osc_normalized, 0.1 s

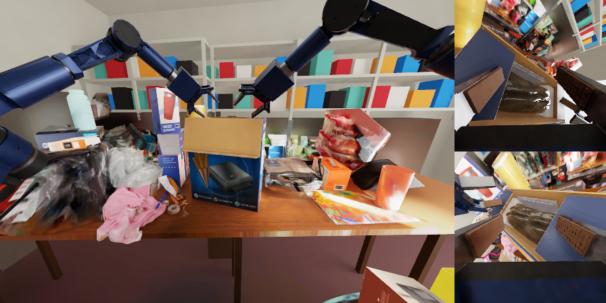R 566 -71 395, 59 56 -59, 25 -81 -52, 75. L 645 57 398, 55 -60 -58, -6 -72 69, 75. Base. Camera 2 1 401, 96 -2 -28, -2 -100 -1

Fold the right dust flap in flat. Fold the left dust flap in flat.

[0.000, 0.000, 0.000, 0.000, 0.000, 0.000, -1.00, 0.000, 0.000, 0.000, 0.000, 0.000, 0.000, -1.00, 0.000, 0.000, 0.000]
